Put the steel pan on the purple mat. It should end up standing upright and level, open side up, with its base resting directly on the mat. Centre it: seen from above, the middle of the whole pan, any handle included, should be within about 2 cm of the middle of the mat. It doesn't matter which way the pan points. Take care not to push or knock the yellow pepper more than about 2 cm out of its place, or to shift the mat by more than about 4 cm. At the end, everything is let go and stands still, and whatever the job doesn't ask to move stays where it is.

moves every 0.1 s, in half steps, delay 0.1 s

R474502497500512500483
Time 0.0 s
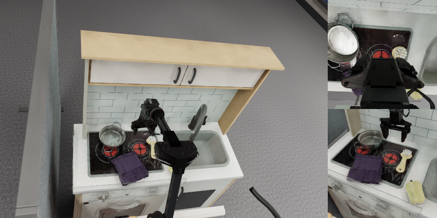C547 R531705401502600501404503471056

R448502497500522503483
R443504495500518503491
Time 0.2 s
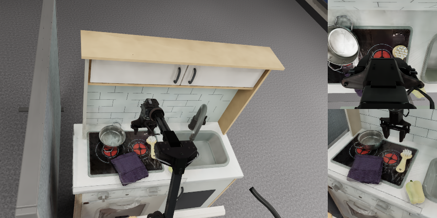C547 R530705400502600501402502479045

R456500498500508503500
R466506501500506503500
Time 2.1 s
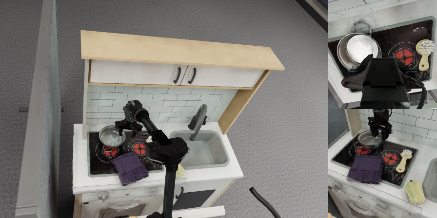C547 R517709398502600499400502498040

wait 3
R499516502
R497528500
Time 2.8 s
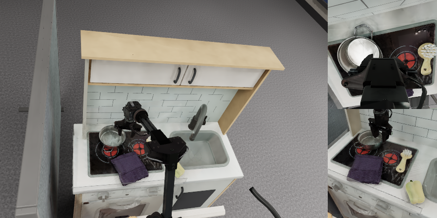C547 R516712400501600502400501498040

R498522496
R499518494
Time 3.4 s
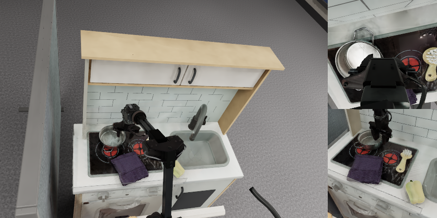C547 R516715401501600503400501498040

R502512491496500499460
R502508491496502499460
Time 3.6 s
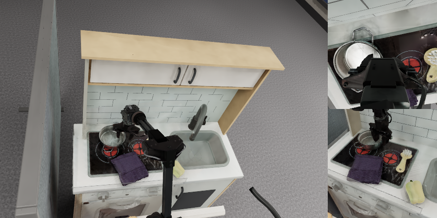C547 R516716401501600503400501498032

R503506493496500499476
R503506493496500499494
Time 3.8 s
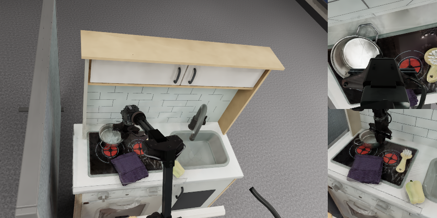C547 R516716401501600503400501499006

R503508493496500499494
R502506494497500500494
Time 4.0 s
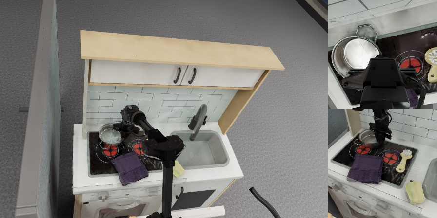C547 R515716401501600503400501500006

R502506494
R502504494
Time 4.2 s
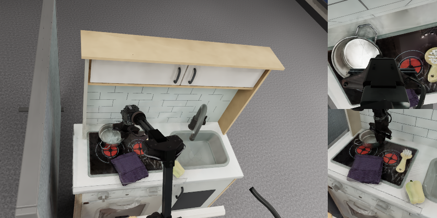C547 R515716401501600503400501500006

R501504496
R503504497
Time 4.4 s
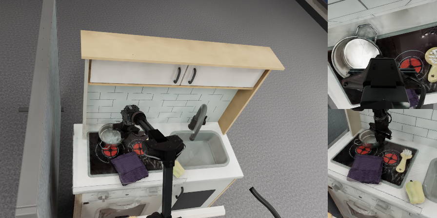C547 R515716401500600503400500500006

R503502497
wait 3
R501474498500498503494
R500446500499500507494
R505436491501502511494
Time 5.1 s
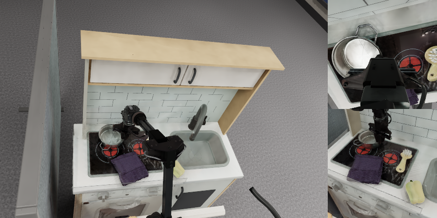C547 R516716399500600500400500498006

R513438487504502514495
R511450499507504511495
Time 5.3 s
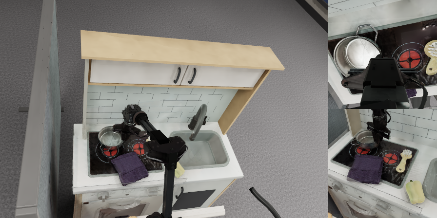C547 R516713396497600497400497497006

R505468509507504503495
R500480510506502502495
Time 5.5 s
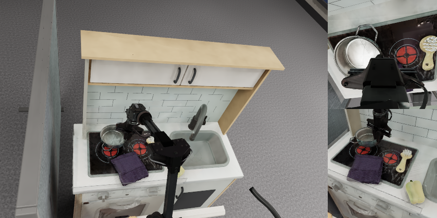C547 R517710396495600498400495498006

R498482509505502504495
R498482509506502502495
R497482510506502502495
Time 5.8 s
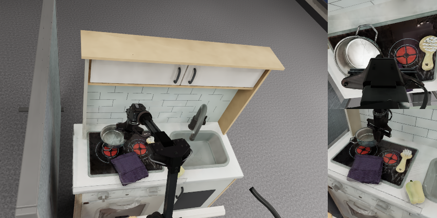C547 R518710396495600498400495497006

R498486509
R499492504
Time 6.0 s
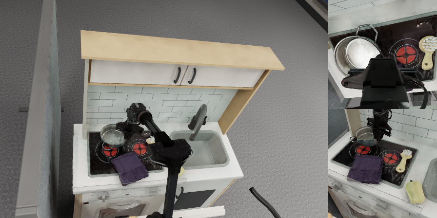C547 R517709396495600498400495497006

R500494503
R500496503
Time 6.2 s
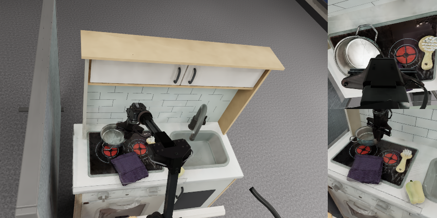C547 R518708396495600499400495497006

hold
hold
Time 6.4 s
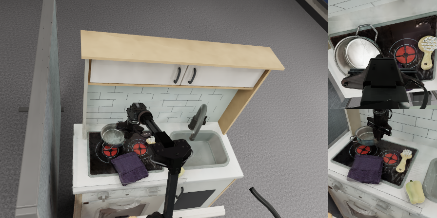C547 R518708396495600499400495498006

hold
R517500475
R535498451502502501495
R542496444
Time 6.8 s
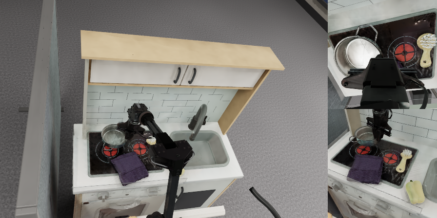C547 R519708393495600499400495498006

R544496445504500501495
R544496445507500501495
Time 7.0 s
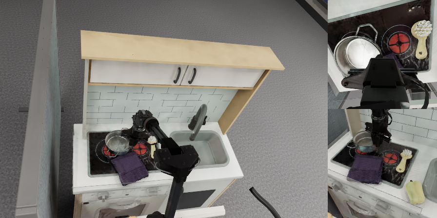C547 R524708387495600499400495498006

R543498447
R524496470
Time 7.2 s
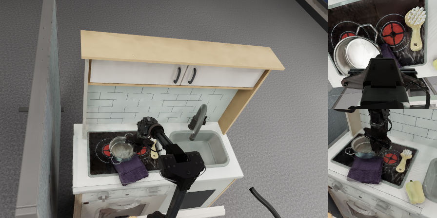C547 R528708381494600500400494498006

R520506478
R520514475
